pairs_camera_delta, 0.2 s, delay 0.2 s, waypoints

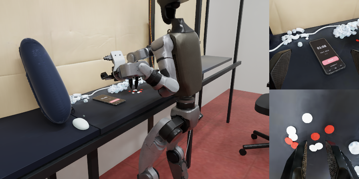R -4 -13 1352, 2 96 28, -88 -12 46, 23. L -101 -67 1035, -46 4 89, 87 -17 46, 82. Camera 404, -1 -96 -29

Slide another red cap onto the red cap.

R: position x=+2 y=+10 z=+3 rotation rx=-0.2 ry=+0.1 rz=+0.2 grip=+1 | L: position x=+0 y=+0 z=+0
